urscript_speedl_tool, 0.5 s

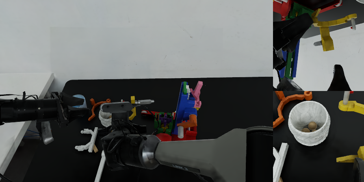R -65 499 308, -5 72 69, 100 0 6, 8. L -191 418 328, 77 48 42, -52 9 85, 44. Camera 635, -3 73 68, 100 4 0

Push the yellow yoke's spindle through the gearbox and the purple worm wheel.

speedl(in_tool([-0.060, 0.007, -0.068, -0.02, 0.07, -0.34]), a=5) # right
rq_move(255) # right
speedl(in_tool([0.000, 0.000, 0.000, 0.00, 0.00, 0.00]), a=5) # left
rq_move(143) # left
